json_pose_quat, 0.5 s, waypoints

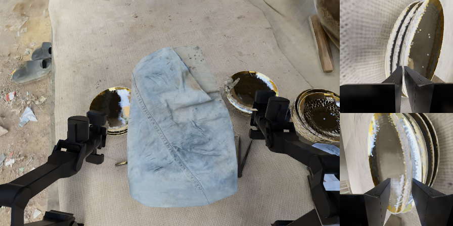R 457 -301 86, 82 -2 -57, -57 -5 -82, 26. L 339 257 62, 71 -16 -68, 68 -10 73, 1. Camera -1 14 823, 49 1 -87, 5 -100 1
{"right": {"position": [0.457, -0.301, 0.086], "rotation": [0.314, -0.640, 0.614, -0.339], "gripper": 0.026}, "left": {"position": [0.339, 0.257, 0.062], "rotation": [0.316, 0.701, 0.591, 0.243], "gripper": 0.001}}

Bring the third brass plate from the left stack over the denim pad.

{"right": {"position": [0.458, -0.300, 0.084], "rotation": [0.191, -0.688, 0.666, -0.216], "gripper": 0.025}, "left": {"position": [0.340, 0.257, 0.062], "rotation": [0.316, 0.702, 0.590, 0.243], "gripper": 0.000}}
